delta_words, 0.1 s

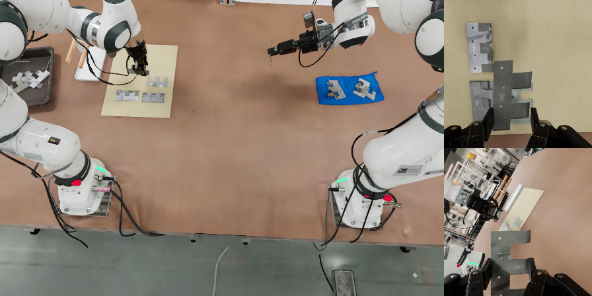R 209 862 756, -93 38 -2, 32 80 51, 51. L -309 951 739, 1 100 3, 5 -3 100, 51. Camera 1067, 2 93 37, 100 -2 0

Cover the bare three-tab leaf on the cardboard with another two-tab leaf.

R left 41 down 1 away 23 tipaway 8 ccw 1 tipleft 7 close 19 L right 42 down 37 away 15 tipnear 1 ccw 2 tipright 1 close 20
